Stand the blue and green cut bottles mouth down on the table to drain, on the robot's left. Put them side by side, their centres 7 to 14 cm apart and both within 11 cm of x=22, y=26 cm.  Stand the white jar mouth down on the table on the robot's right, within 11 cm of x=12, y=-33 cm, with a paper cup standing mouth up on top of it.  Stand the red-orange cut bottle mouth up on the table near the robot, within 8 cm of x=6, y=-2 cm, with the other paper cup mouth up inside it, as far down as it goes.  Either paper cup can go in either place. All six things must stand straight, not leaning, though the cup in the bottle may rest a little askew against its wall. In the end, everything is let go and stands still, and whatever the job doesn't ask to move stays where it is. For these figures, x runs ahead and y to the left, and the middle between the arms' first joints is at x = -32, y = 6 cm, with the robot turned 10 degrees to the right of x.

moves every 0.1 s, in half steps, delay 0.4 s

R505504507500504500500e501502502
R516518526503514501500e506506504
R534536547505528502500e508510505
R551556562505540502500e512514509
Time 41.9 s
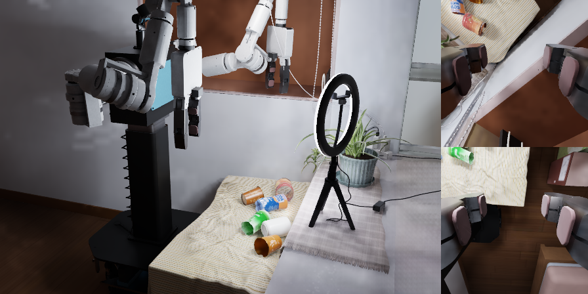C520 R474616597499600502467501406101e443572560 L566618784498600500458499591102e530577769

R564574570505550502500e515518512
R577588572504556501500e516520513
R589602568501558497500e516520513
R594610559500558494500e516518515
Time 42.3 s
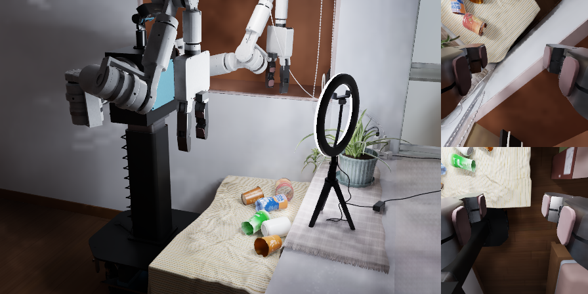C520 R480622603499600504450503413101e444573561 L566618784498600500458499591102e530577769

R594612548498554490500e516520513
R589610540498548488500e516518513
R580604532498542488500e514516514
R569592526500534489500e513514512
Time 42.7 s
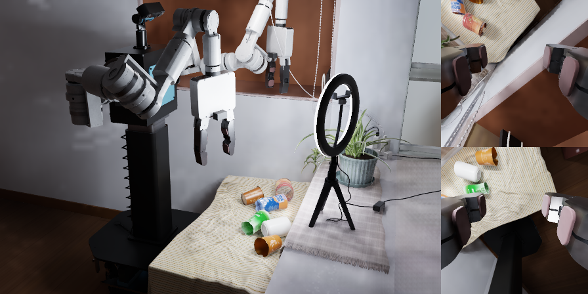C520 R498641617504600506418507443101e447577563 L566618784498600500458499591102e530577769

R557576522500524489500e510512509
R540556515501518491500e507508506
R519532512501510496500e504504505
R505512507e503502503
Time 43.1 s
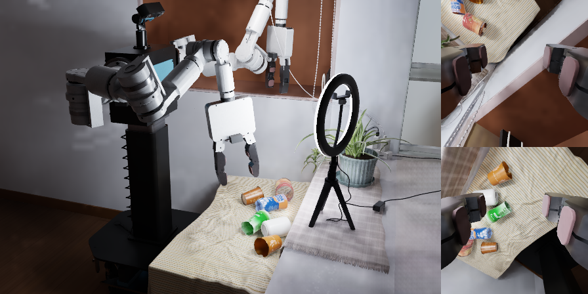C520 R518663624515599501404515476101e450580566 L566618784498600500458499591102e530577769

R500502506
R500500506
R499500504
R501500504
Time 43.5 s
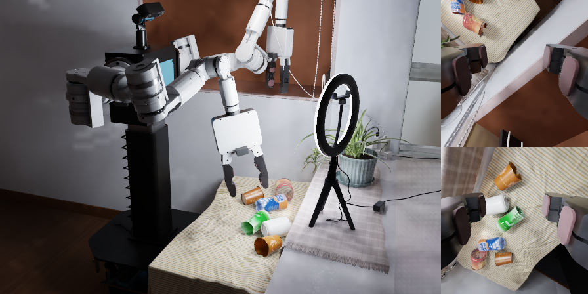C520 R525673626520598499403520488101e451582567 L566618784498600500458499591102e530577769

R501498502
hold
R502504506502502499500e503502501
R511514513505512502500e510504511
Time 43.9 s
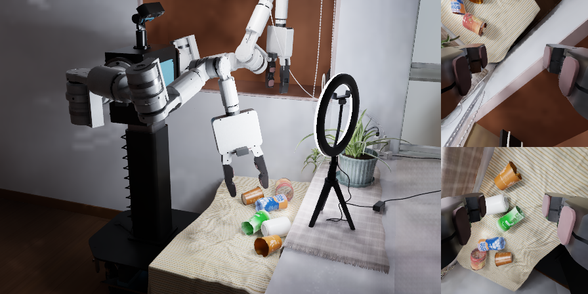C520 R525673627520598499403520488101e451582567 L566618784498600500458499591102e530577769

R523526523509528507500e524506525
R533538533512540509500e533508539
R540548539514550510500e539512548
R545558541513556512500e542514557
R547564542513562512500e546516566
R549568540510566511500e542516568
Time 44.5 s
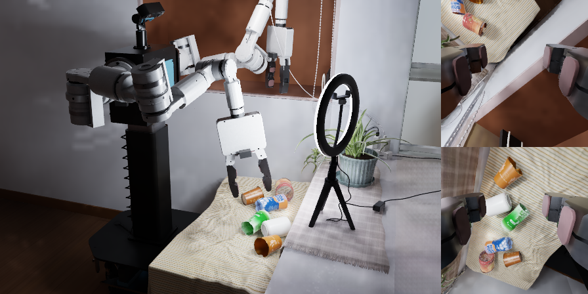C520 R529677630518598501402518504101e454583571 L566618784498600500458499591102e530577769

R550568533509566512500e541516572
R548564527505564509500e537516572
R544558522505560507500e530514566
R538552518504554505500e524512559
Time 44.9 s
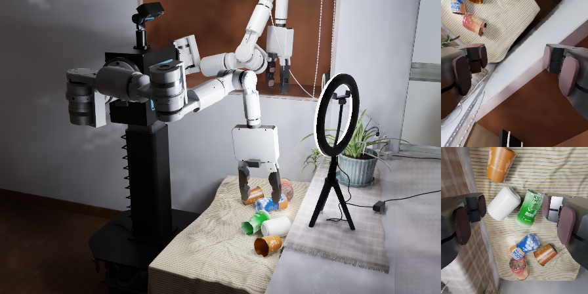C520 R539689638512599504413508548101e463586582 L566618784498600500458499591102e530577769

R533542509501546502500e519510551
R524530508501532502500e512508538
R513516506501518502500e506504523
R504506505500506500500e503502508
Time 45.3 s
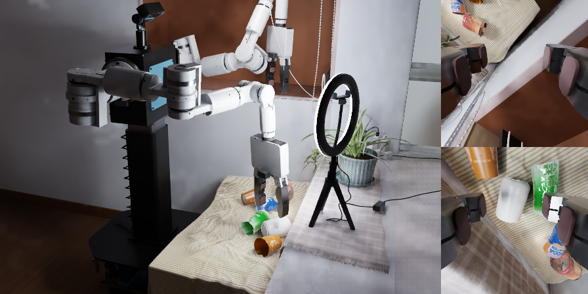C520 R549702642508600504445501583101e470588596 L566618784498600500458499591102e530577769

hold
hold
hold
hold
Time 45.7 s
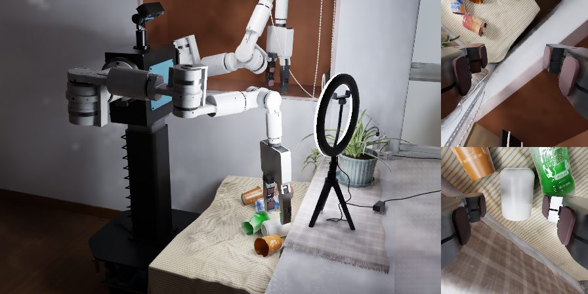C520 R554707642508600503464501593101e473590603 L566618784498600500458499591102e530577769

R503510503500500500494
R508522504500502500494
R509526507500502500508
R507528508
R509526507
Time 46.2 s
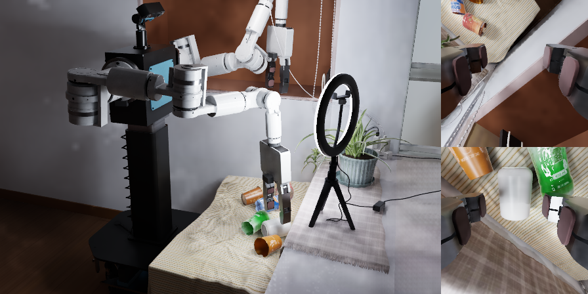C520 R554707643508600503463501593095e473590604 L566618784498600500458499591102e530577769

R509526507502500499505
R509526507
R508526505
R511526507501500502505
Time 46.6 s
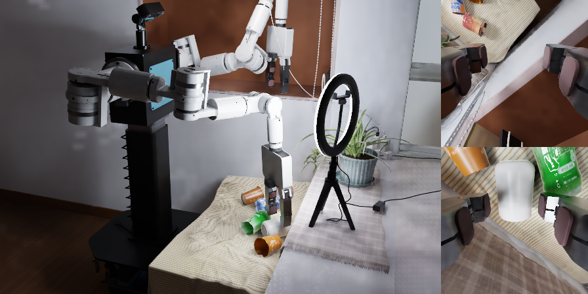C520 R556712644508600503465501594091e473593607 L566618784498600500458499591102e530577769

R509524507
R507520508
R507518506
R508518505
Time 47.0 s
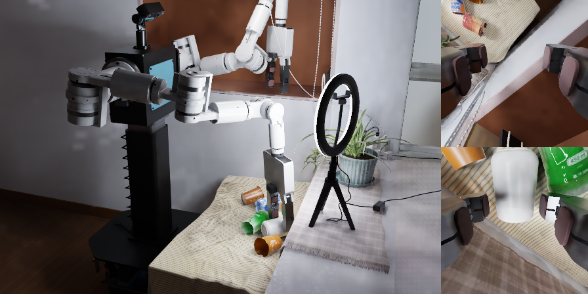C520 R558718645509600503465500593096e474596611 L566618784498600500458499591102e530577769

R504510505
R502510506
R505512502
R503510503
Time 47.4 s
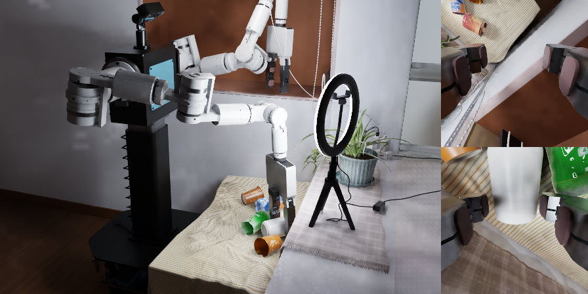C520 R560722645508600503465500594097e475598616 L566618784498600500458499591102e530577769

R501504504500500500460
R501502502500500500460
R501500502500500500460
R500500500500500500460
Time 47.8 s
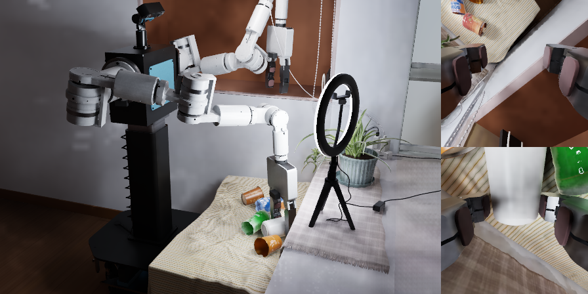C520 R561724646508600503465500594093e475599620 L566618784498600500458499591102e530577769

R501500502500498500460e499510496
R500500500500498500460
R492490503
R489478500
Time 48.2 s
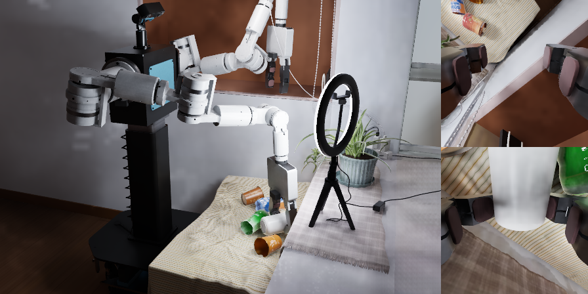C520 R561725646508600503465500594053e475600621 L566618784498600500458499591102e530577769

R489476493
R490476491
R493484494
R499494496
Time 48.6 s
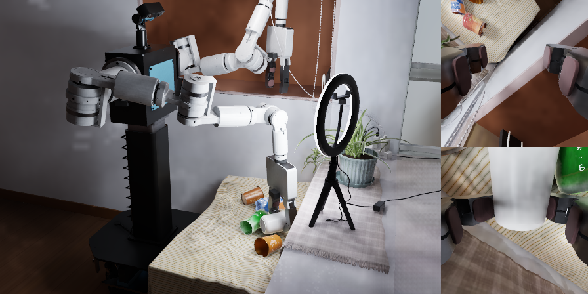C520 R561724647508600504463500593053e475601620 L566618784498600500458499591102e530577769

hold
hold
hold
hold
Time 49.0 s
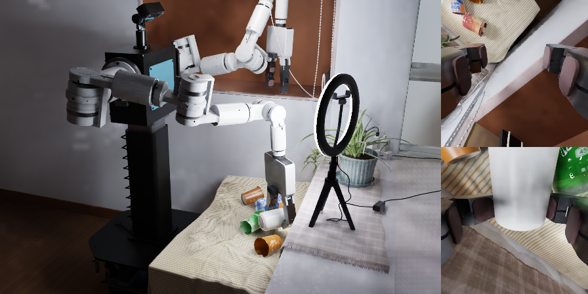C520 R559720646508600504463500593052e474599614 L566618784498600500458499591102e530577769

R497498499e498500494
R493494498505500502490e498504488
R486488497513498506490e495508481
R482482496521496510490e494510472
R477476496527494509490e492514467
R476466494532494507490e487516454
R477456489537492503490e485516448
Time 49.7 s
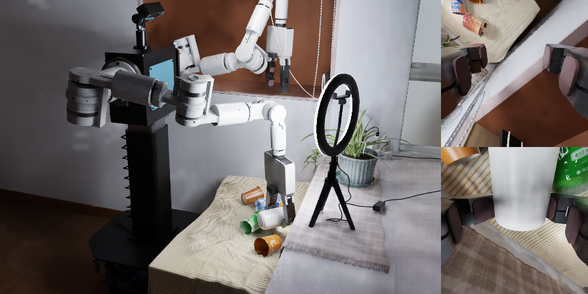C520 R558718646507600506463497593052e474599612 L566618784498600500458499591102e530577769

R481446488540492500490e483514449
R485438482541492496490e485510454
R489430481542492491490e484508457
R494426477540492487490e486504461
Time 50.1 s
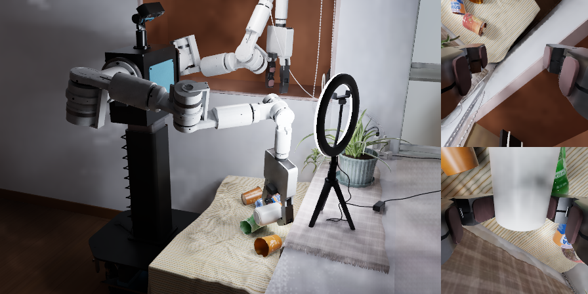C520 R553712645500596527458476587052e472602605 L566618784498600500458499591102e530577769

R497426475537494484490e488500466
R499428475532496484490e486500467
R499438473526496484490e490498474
R499452479520498486490e493496481
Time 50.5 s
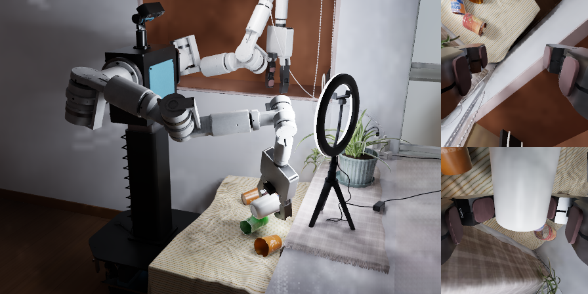C520 R549699642501584554449454572052e468605594 L566618784498600500458499591102e530577769

R500472487512498491490e496496489
R500490494e505490502
R503496501
hold
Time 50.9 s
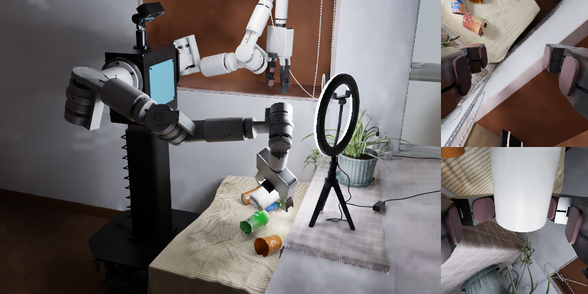C520 R548685637507570571440446559052e465606587 L566618784498600500458499591102e530577769

hold
hold
R499502503502500499490e497506497
R493510509507498495490e491518493
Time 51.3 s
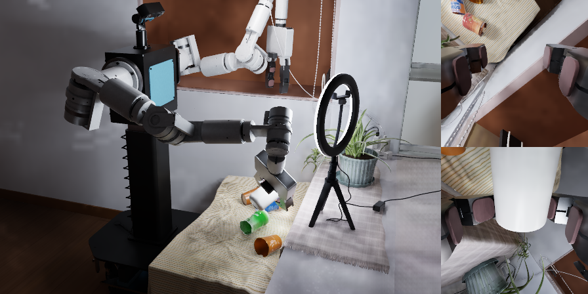C520 R548683635508567574439445557052e464606586 L566618784498600500458499591102e530577769

R485524516514494491490e484536487
R475538520519492487490e478548487
R472540527524494483490e465566481
R463546526528494479490e452580475
R454550521529496474490e446582479
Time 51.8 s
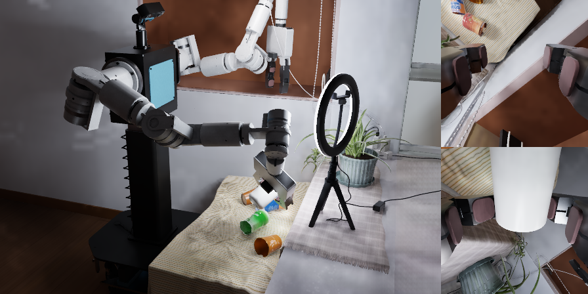C520 R548683638508565576437445554052e464608585 L566618784498600500458499591102e530577769

R454544519530500472490e428590473
R443548508529502468490e419588476
R442542500528508466490e409586478
R441538490526512465490e396584478
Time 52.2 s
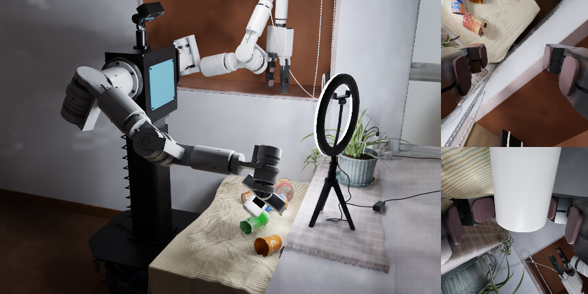C520 R541692644512547588424447539052e455623581 L566618784498600500458499591102e530577769

R436536481520516467490e391574480
R437528474518520468490e384564481
R432528465512520468490e390550485
R437524461509522471490e393540488
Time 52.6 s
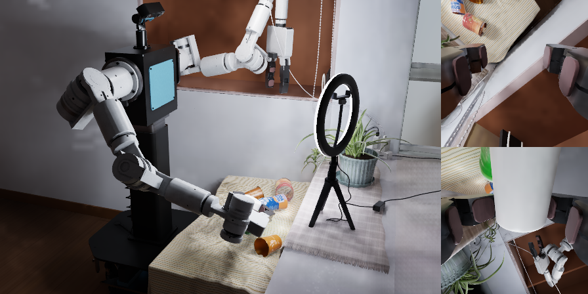C520 R530699646524522595413462531052e438641576 L566618784498600500458499591102e530577769

R441518460506522475490e400530490
R445516460503522480490e409522491
R450512463500520483490e421514493
R459510468500514487490e439508497
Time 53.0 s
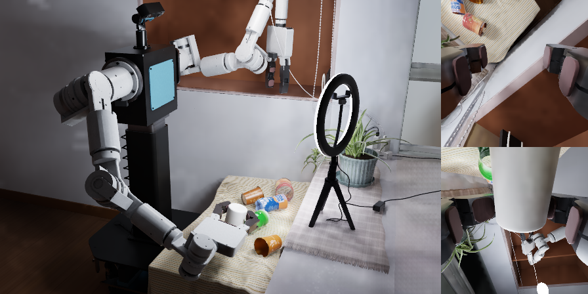C520 R518704641540502592410482540052e416653573 L566618784498600500458499591102e530577769

R470508477499510492490e461504499
R484504487501508496490e476502498
R492502495e491500499
hold
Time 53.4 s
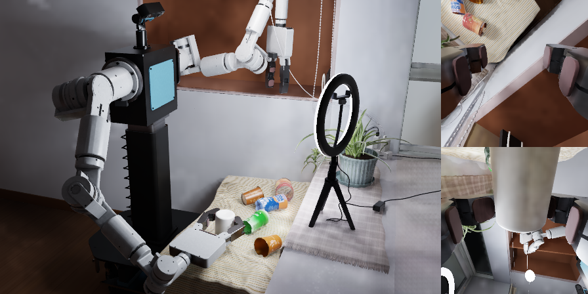C520 R508706633553493584415495553052e398657571 L566618784498600500458499591102e530577769

hold
hold
hold
R502512499496500499490
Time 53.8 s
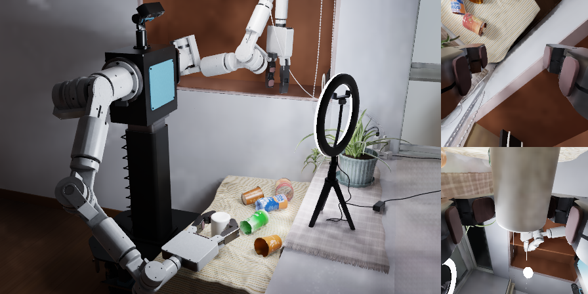C520 R505706630557491582418498557052e393658571 L566618784498600500458499591102e530577769

R502524499492500501490
R503528501492500503490
R502520499
R502508499498500501540
R502500499500500500540
R498500501500500500540
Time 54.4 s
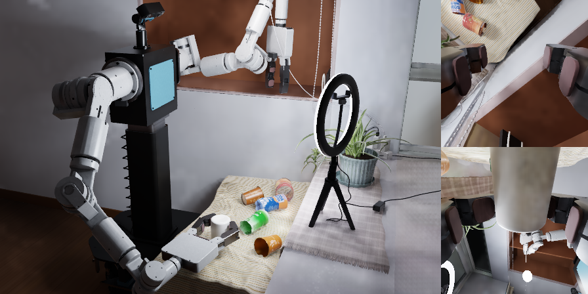C520 R505710630557495582418499557052e393658571 L566618784498600500458499591102e530577769

R500502500500500500520
R500500500500500500521
R501500497500500500506
hold
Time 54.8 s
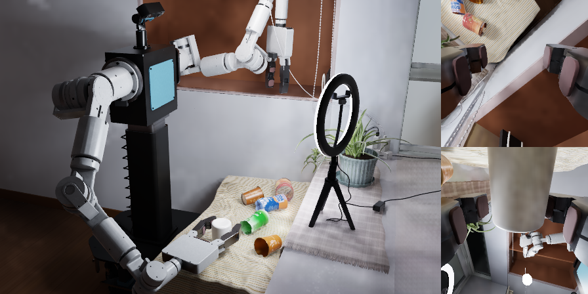C520 R506711630557496582418499557084e393657571 L566618784498600500458499591102e530577769

hold
R500486500
R500476500
R498474501
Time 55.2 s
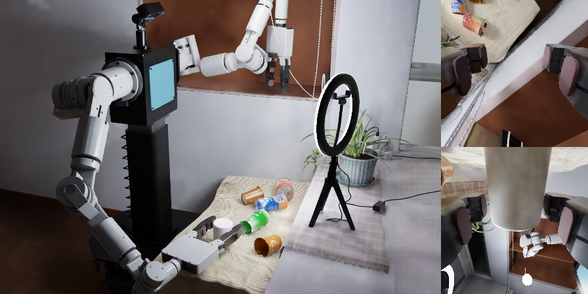C520 R506712630557497582418499557101e393657570 L566618784498600500458499591102e530577769

R498474501
R497474499
R497474499
R497472499
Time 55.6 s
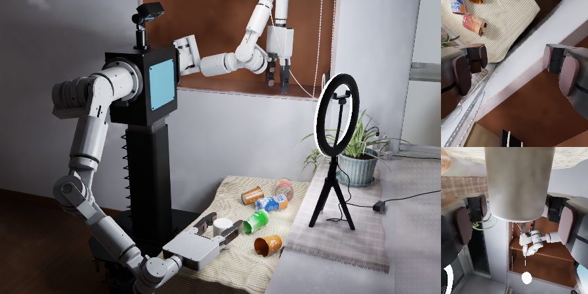C520 R506708630557496582418500557101e391656569 L566618784498600500458499591102e530577769

R497474499
R498474501
R498472501
R497480499
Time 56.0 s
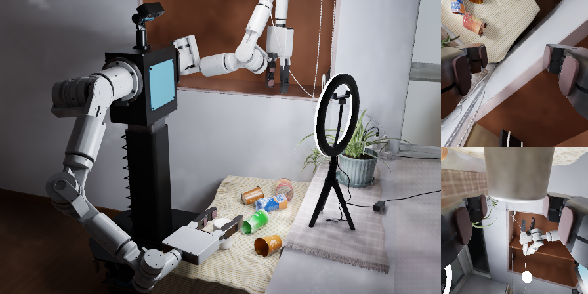C520 R506702630557496582418500557101e386653566 L566618784498600500458499591102e530577769

R497492499
hold
hold
hold
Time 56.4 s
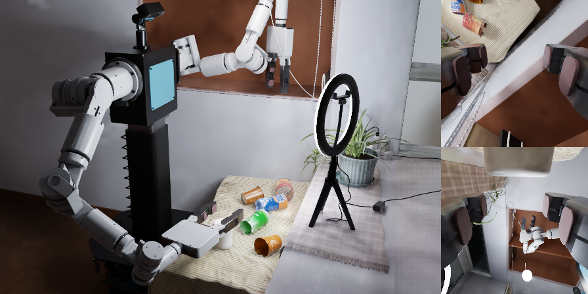C520 R506696630557496582418500557101e383650563 L566618784498600500458499591102e530577769

L504504494501506497500e499508496
L514514480505524490500e494532485
L524528461513544483500e485560471
L526538444520562478500e478584463
L522544426525576476500e469596462
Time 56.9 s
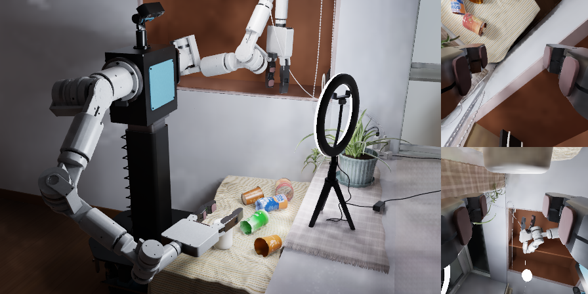C520 R506696630557496582418500557101e382650562 L566618784498600500458499591102e529578768

L512544417528582477500e464598464
L501542415527578481500e461588470
L492534426522564485500e466570478
L491522452514540493500e478542487
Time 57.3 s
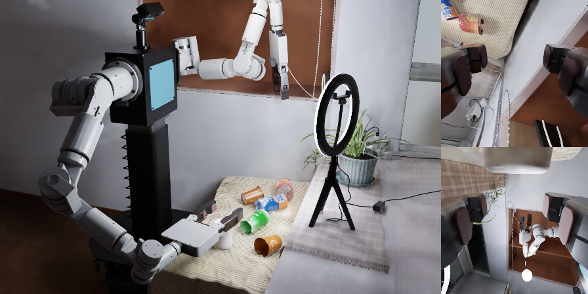C520 R506696630557496582418500557101e382650562 L572624774514599509495492600102e526590763

L495510481506516498500e490516495
L499502496
hold
hold
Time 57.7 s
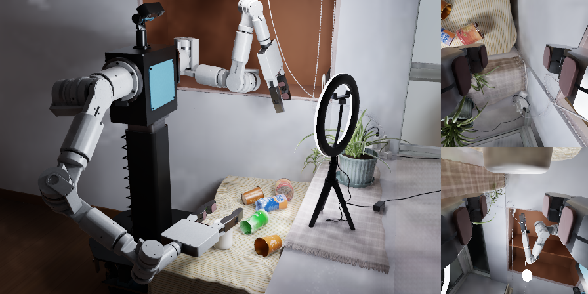C520 R506696630557496582418500557101e382650562 L572631758532594514542473587102e519606757

hold
L506516498503508501500e498512501
L517558489507528508500e492542507
L529614474510554516500e485574516
L528664460508572523500e475602526
L514698446505582524500e461618533
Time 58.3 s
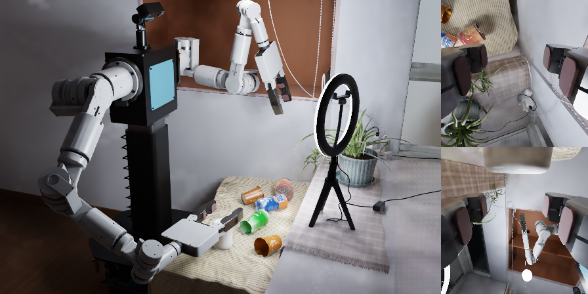C520 R506696630557496582418500557101e382650562 L572633757533593513547471584102e518609757

L493714434498584524500e448622538
L471710432490578521500e440614541
L456682437485564516500e439600542
L455640453485546512500e448574534
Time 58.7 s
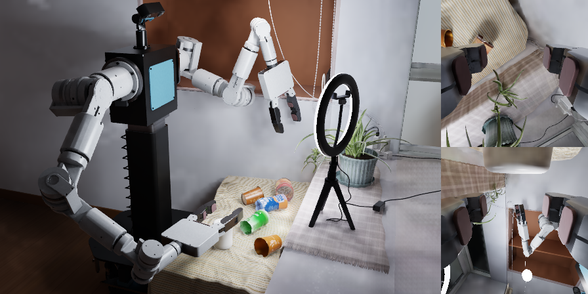C520 R506696630557496582418500557101e382650562 L578658749528596505581474552102e514624761

L469584473490526508500e467544521
L485532493495508504500e486516509
L497506499
hold
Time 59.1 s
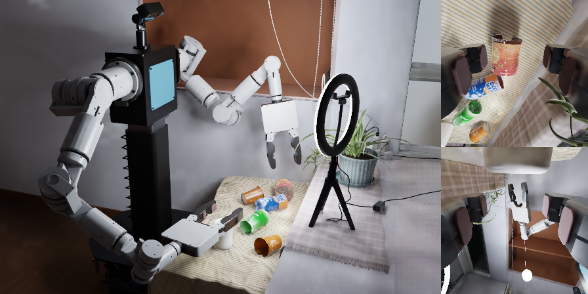C520 R506696630557496582418500557101e382650562 L574694736515598488599486507102e504645768

hold
hold
hold
L506538500502502499500e488514507
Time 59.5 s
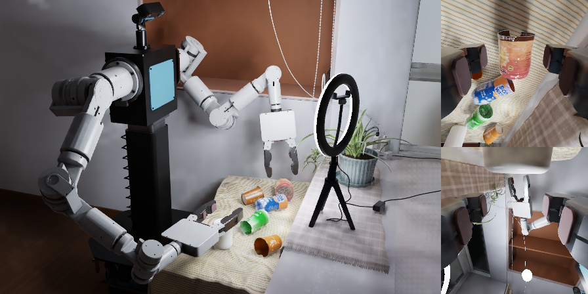C520 R506696630557496582418500557101e382650562 L570704733510598482599489497102e499651771

L514612497502506499500e465538521
L506632498501506502500e460542525
L492572503e478522515
L496516501
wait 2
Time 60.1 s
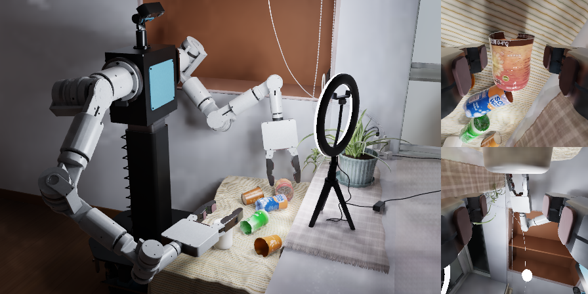C520 R506696630557496582418500557101e382650562 L573718732511598482599488494102e496654773

hold
L500500500500502500460
L500500500500500500460
L500500500500500500460
L500500500500500500460
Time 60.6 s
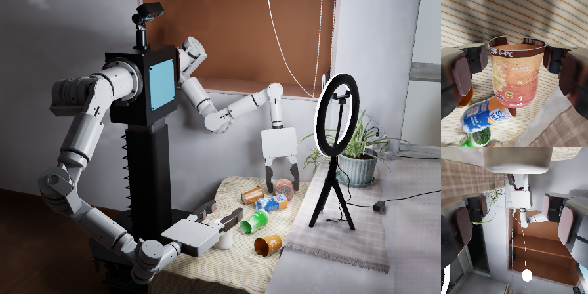C520 R506696630557496582418500557101e382650562 L572724732510598483599489493102e494657774

L500500500500500500460
L500500500500500500460
hold
hold
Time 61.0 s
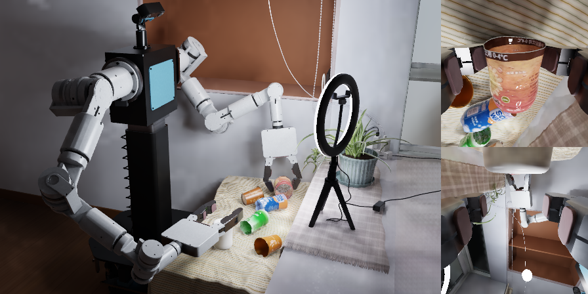C520 R506696630557496582418500557101e382650562 L572724732510598482599489493070e494657774

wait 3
L498486501e503496497
L496462499e510490492
L497458499e512488493
L502478499e508494497
L502494499
hold
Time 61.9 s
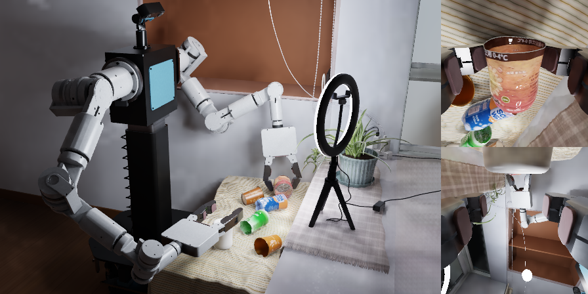C520 R506696630557496582418500557101e382650562 L572722732509598482599489493070e494656774

hold
hold
hold
L500500500496456508490
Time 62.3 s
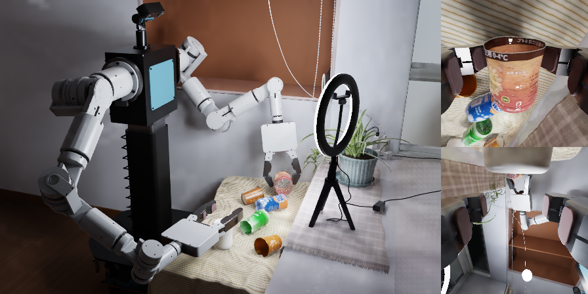C520 R506696630557496582418500557101e382650562 L572717732510598482599489493070e496655773

L500500500491412516490
L498498494489402517490e489492483
L499498496489402517490e495496491
L501500502491404516490
L499500498490402519490
L496500495490402519490e494488483
L498498494489402517490e497494492
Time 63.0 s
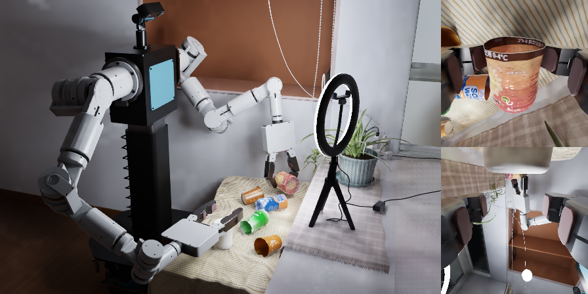C520 R506696630557496582418500557101e382650562 L572717732510598482585501553070e493653769

L500500500495446508490
L499500498499490503490
hold
hold
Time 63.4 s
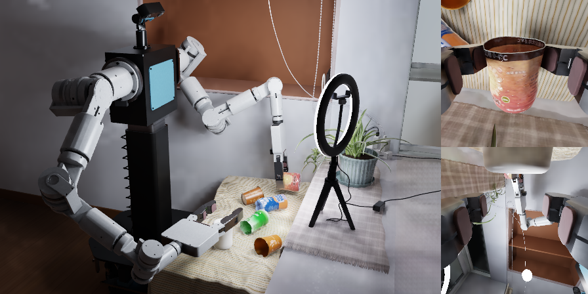C520 R506696630557496582418500557101e382650562 L572717733510598483523515596070e491650765

hold
L495490487496500501490e503500501
L477468455489498504490e511496502
L455438425483498511490e520492503
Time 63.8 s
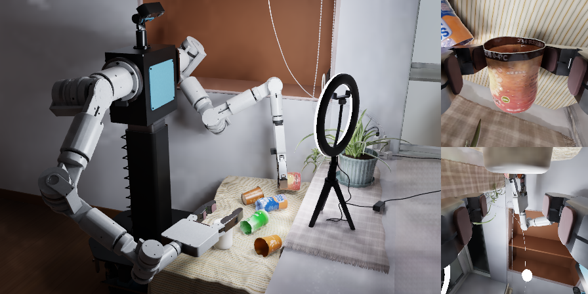C520 R506696630557496582418500557101e382650562 L571717732510598482509517598070e491650764

L435414409478500515490e534486505
L418400411477502519490e537484508
L407402427482506520490e539482507
L412412451487508517490e534482507
L426432474493508515490e527484505
